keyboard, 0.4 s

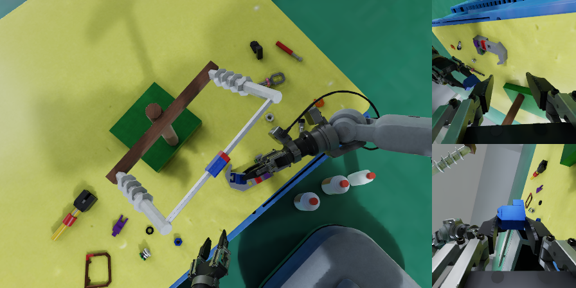R 71 799 73, -89 0 -46, -11 97 23, 38. L -1 802 -72, 17 72 68, -73 55 -40, 46. Camera 957, 0 98 19, 100 0 0

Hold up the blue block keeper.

R> x38 L> d6 r1 w8 i2 q11 l10 x1
